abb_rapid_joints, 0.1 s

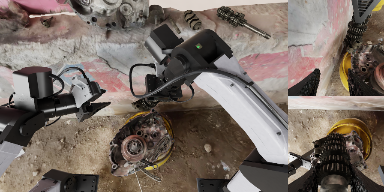R joints 41 109 120 -87 -12 35, 273 -13 257, 4 33 -94, 13 -94 -32, 43. L joints -10 61 57 -40 39 40, 264 144 266, 44 -72 -53, -89 -44 -14, 43. Camera 57 3 705, 44 3 -90, 3 -100 -2
T_ROB_R: MoveAbsJ [40.8,109.0,120.4,-86.7,-12.1,34.9], vmax, fine, tool0;
T_ROB_R: g_MoveTo 42.8;
T_ROB_L: MoveAbsJ [-10.3,60.8,57.3,-39.6,38.8,39.7], vmax, fine, tool0;
T_ROB_L: g_MoveTo 43.2;

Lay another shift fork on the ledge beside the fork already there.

T_ROB_R: g_MoveTo 0.0;
T_ROB_L: MoveAbsJ [-15.6,62.5,54.2,-34.5,42.9,44.6], vmax, fine, tool0;
T_ROB_L: g_MoveTo 43.5;
